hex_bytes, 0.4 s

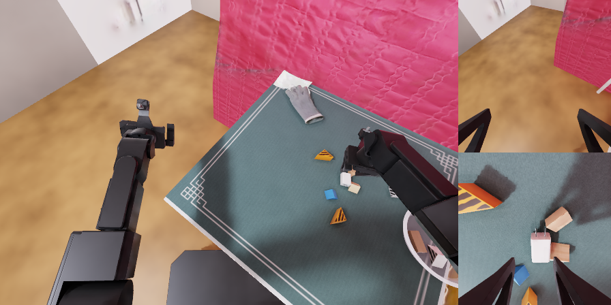R 401 609 281, -2 100 -1, 96 1 -27, 44. L -237 519 393, -9 54 84, 99 14 1, 99. Base. Camera 667, 0 87 50, 100 -1 0

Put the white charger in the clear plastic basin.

8298487E37E581380C8BA800800800800800800027800800800
